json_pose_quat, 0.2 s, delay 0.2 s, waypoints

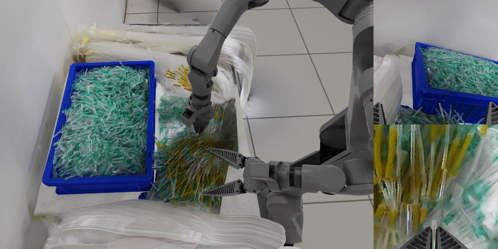R 443 -21 27, -1 0 -100, 91 -41 0, 4. L 360 257 244, 94 0 -35, 11 -94 31, 119. Camera 328 649 1068, 14 -55 -83, -97 -25 0
{"right": {"position": [0.443, -0.021, 0.027], "rotation": [0.000, -0.841, -0.541, 0.003], "gripper": 0.004}, "left": {"position": [0.360, 0.257, 0.244], "rotation": [0.096, 0.809, 0.137, 0.564], "gripper": 0.119}}

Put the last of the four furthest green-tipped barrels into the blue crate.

{"right": {"position": [0.447, -0.022, 0.058], "rotation": [-0.003, -0.841, -0.541, 0.000], "gripper": 0.000}}
